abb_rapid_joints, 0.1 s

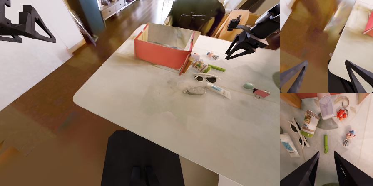R joints -104 63 111 -78 -90 50 69, 561 -390 85, 8 16 -98, 89 -45 0, 39. L joints 85 -74 -65 132 78 56 -89, 477 333 195, 51 0 -86, 1 -100 0, 99. Torso joints 160. Base. Camera 217 26 328, 50 -1 -87, 0 -100 1
T_ROB_R: MoveAbsJ [-104.3,63.2,111.1,-77.7,-90.1,49.8,69.3], vmax, fine, tool0;
T_ROB_R: g_MoveTo 39.4;
T_ROB_L: MoveAbsJ [84.8,-73.7,-65.0,131.8,77.5,56.2,-88.6], vmax, fine, tool0;
T_ROB_L: g_MoveTo 99.0;
Set_torso [160.0];
Set_base [0.0,0.0,0.0];

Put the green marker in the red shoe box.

T_ROB_R: MoveAbsJ [-104.3,63.2,111.1,-78.0,-88.7,49.2,68.1], vmax, fine, tool0;
T_ROB_R: g_MoveTo 40.1;
